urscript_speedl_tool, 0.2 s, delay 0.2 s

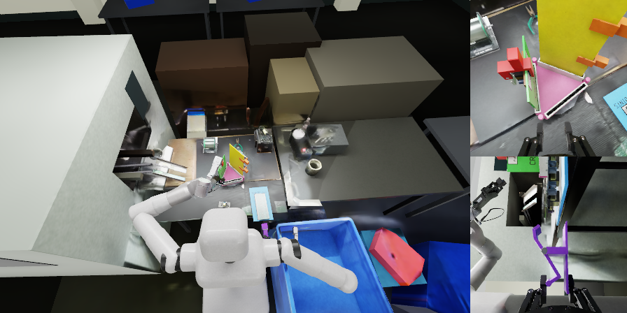R 163 1322 253, -86 -1 50, 1 100 3, 27. L -109 1128 558, 26 76 59, 93 -2 -38, 30. Camera 1330, -1 85 53, 100 2 0

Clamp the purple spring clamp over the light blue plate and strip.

speedl(in_tool([0.000, 0.000, 0.000, 0.00, 0.00, 0.00]), a=5) # right
rq_move(255) # right
speedl(in_tool([0.006, -0.009, -0.002, 0.03, 0.02, -0.04]), a=5) # left
rq_move(146) # left
